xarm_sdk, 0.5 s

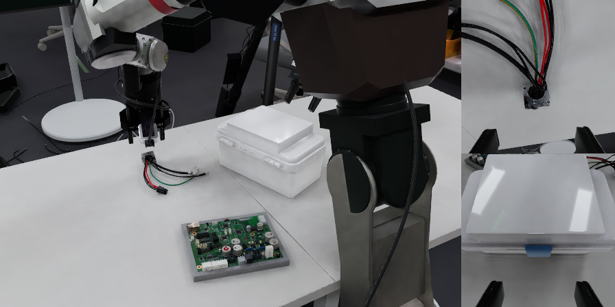R 313 -161 141, -24 66 -71, 94 34 0, 65. L 429 230 89, 19 -4 -98, 24 97 0, 66. Camera -630 563 691, 75 -41 -52, -48 -88 0
right.set_servo_cartesian([312.6, -160.6, 141.2, -179.9, -44.8, 109.6])
right.set_gripper_position(630)
left.set_servo_cartesian([428.5, 230.2, 88.7, 179.8, 11.2, 165.8])
left.set_gripper_position(641)

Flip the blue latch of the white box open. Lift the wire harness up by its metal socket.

right.set_servo_cartesian([304.0, -138.6, 94.6, -179.7, -46.1, 108.9])
right.set_gripper_position(585)
left.set_servo_cartesian([435.6, 227.5, 49.0, 179.8, 11.2, 165.3])
left.set_gripper_position(581)
